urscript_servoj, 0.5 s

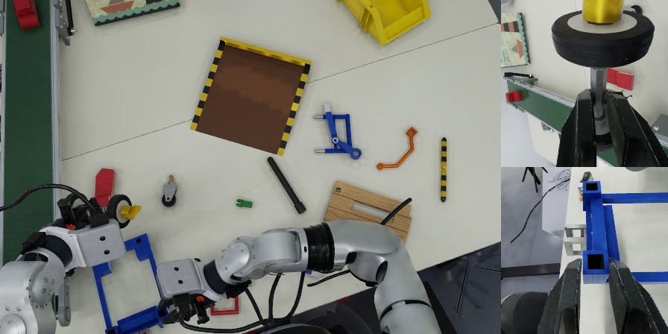R joints -61 -21 58 -7 60 44 17, 191 134 75, -15 85 -51, 97 3 -23, 18. L joints -53 83 -28 -8 -10 6 -59, 347 184 180, 59 -40 -70, -73 9 -68, 10. Camera 78 37 947, 32 -11 -94, -33 -94 0
servoj([-1.0616, -0.3612, 1.0178, -0.1197, 1.0474, 0.7641, 0.2956]) # right
rq_move(198) # right
servoj([-0.9189, 1.4462, -0.4885, -0.1385, -0.1729, 0.1059, -1.0356]) # left
rq_move(224) # left

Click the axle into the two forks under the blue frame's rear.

servoj([-1.0844, -0.3648, 0.9799, -0.1503, 1.0867, 0.7921, 0.2818]) # right
rq_move(255) # right
rq_move(255) # left
